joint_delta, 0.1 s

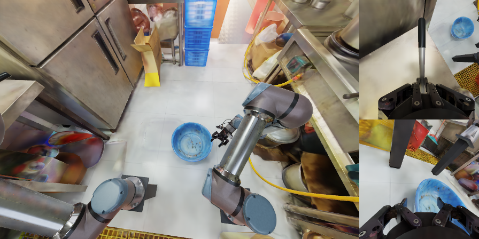R joints 64 -26 101 -114 -75 -24, 405 -250 197, -55 56 -63, 30 83 47, 88. L joints 147 -52 25 -63 -90 -92, 271 949 873, 0 0 -100, -50 -87 0, 18. Camera 57 -10 1208, 49 8 -87, 10 -99 -4

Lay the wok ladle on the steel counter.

L499491517490500499482
